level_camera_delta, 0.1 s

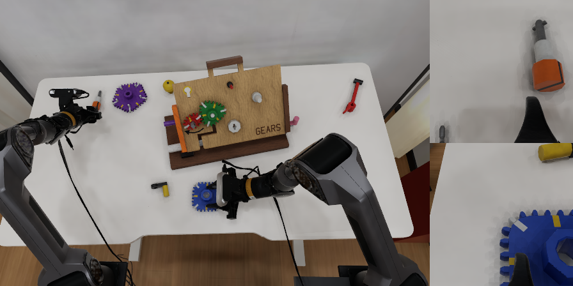R -61 851 214, -82 57 0, 1 3 100, 48. L -469 814 501, 1 72 69, 100 0 -2, 45. Camera 873, -5 91 41, 100 6 0

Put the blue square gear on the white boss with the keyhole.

R494497504502501501501 L500500500
